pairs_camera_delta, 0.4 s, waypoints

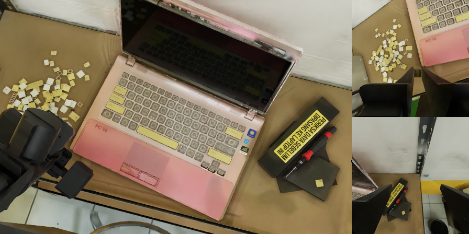R 354 34 630, 18 -50 85, 97 24 -6, 85. L -229 50 803, 8 -22 97, 77 64 8, 11. Camera 877, 0 -28 -96

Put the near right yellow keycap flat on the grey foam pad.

R: position x=+0 y=+0 z=+0 rotation rx=+0.1 ry=+0.0 rz=+0.0 | L: position x=+28 y=-1 z=-23 rotation rx=+3.0 ry=-6.4 rz=+0.2 grip=-3
